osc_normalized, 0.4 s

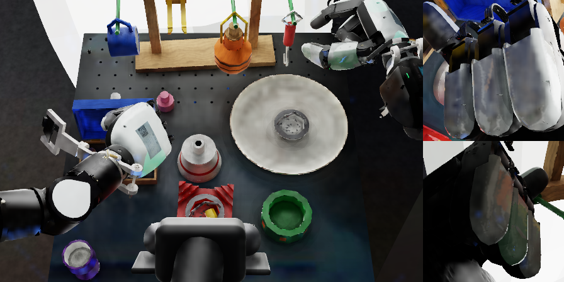R 589 -157 148, 28 93 -23, -96 29 -1, 36, tips 21 99 77, 25 40 84, 22 75 6, 41 72 -3, 58 70 -12. L 434 159 50, 19 18 -96, 70 -71 0, 14, tips 28 -91 75, 30 -54 81, 13 -78 8, 31 -76 -3, 47 -74 -13. Camera 3 0 859, 48 1 -87, 0 -100 -1

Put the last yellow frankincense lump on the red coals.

[0.000, 0.000, 0.000, 0.000, 0.000, 0.000, 0.12, 0.000, 0.000, 0.000, 0.000, 0.000, 0.000, 0.000, 0.000, 0.000, 0.000, 0.000, 0.000, 0.000, 0.000, 0.000, -0.046, -0.046, 0.039, 0.003, 0.000, -0.051, 1.00, 0.000, 0.000, 0.000, 0.000, 0.000, 0.000, 0.000, 0.000, 0.000, 0.000, 0.000, 0.000, 0.000, 0.000, 0.000]
